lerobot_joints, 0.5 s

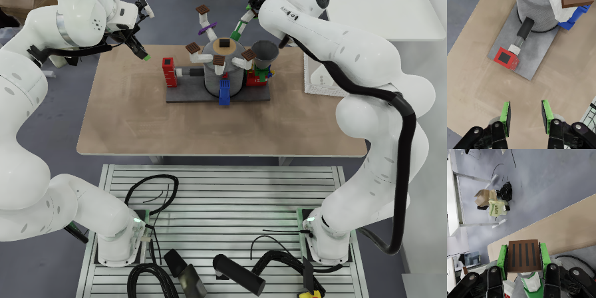R joints 17 17 6 -99 38 161 20, 746 -106 278, 61 48 -63, -21 -67 -71, 39. L joints -27 -22 16 -123 -8 119 50, 504 287 302, 23 -28 -93, -83 -55 -3, 41. Camera -192 25 1009, 43 -2 -91, 0 -100 2
{"right_j1.pos": 17.0, "right_j2.pos": 16.6, "right_j3.pos": 6.2, "right_j4.pos": -98.7, "right_j5.pos": 37.6, "right_j6.pos": 160.7, "right_j7.pos": 20.4, "right_grip.pos": 47, "left_j1.pos": -26.7, "left_j2.pos": -21.9, "left_j3.pos": 15.6, "left_j4.pos": -122.9, "left_j5.pos": -8.1, "left_j6.pos": 118.6, "left_j7.pos": 49.8, "left_grip.pos": 50}

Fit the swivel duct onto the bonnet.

{"right_j1.pos": 30.2, "right_j2.pos": 15.6, "right_j3.pos": -7.6, "right_j4.pos": -99.4, "right_j5.pos": 12.4, "right_j6.pos": 160.1, "right_j7.pos": 52.1, "right_grip.pos": 0, "left_j1.pos": -26.7, "left_j2.pos": -21.9, "left_j3.pos": 15.6, "left_j4.pos": -122.9, "left_j5.pos": -8.1, "left_j6.pos": 118.6, "left_j7.pos": 49.8, "left_grip.pos": 50}
